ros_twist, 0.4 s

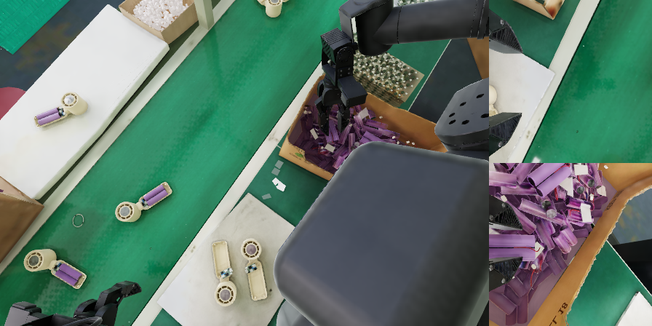R 186 -331 94, -48 20 -85, 55 83 -11, 35. L 232 349 178, -11 -7 -99, 58 -82 0, 75. Camera 164 58 851, 17 -18 -97, -72 -70 0

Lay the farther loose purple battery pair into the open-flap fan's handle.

right_twist: {linear: {x: -0.005, y: 0.038, z: 0.169}, angular: {x: 0.10, y: -0.01, z: 0.09}}
right_gripper: {position: 0.023}
left_twist: {linear: {x: 0.000, y: 0.000, z: 0.000}, angular: {x: 0.00, y: 0.00, z: 0.00}}
left_gripper: {position: 0.076}
